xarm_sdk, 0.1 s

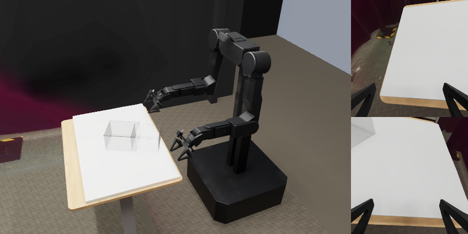R 606 -264 68, 84 -8 -53, -1 -99 14, 99. L 616 274 86, 86 10 -51, 4 -99 -13, 99. Base. Camera 1099 1459 1208, -31 -76 -56, -93 38 0
right.set_servo_cartesian([605.8, -264.4, 68.5, 165.0, -56.7, 12.3])
right.set_gripper_position(841)
left.set_servo_cartesian([616.2, 273.9, 86.3, -166.0, -58.6, -9.9])
left.set_gripper_position(840)
base.move(0.0, 0.0, 0.0)

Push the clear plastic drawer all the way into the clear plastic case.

right.set_servo_cartesian([605.9, -264.4, 68.4, 165.1, -56.6, 12.3])
base.move(10.0, -1.0, 0.0)
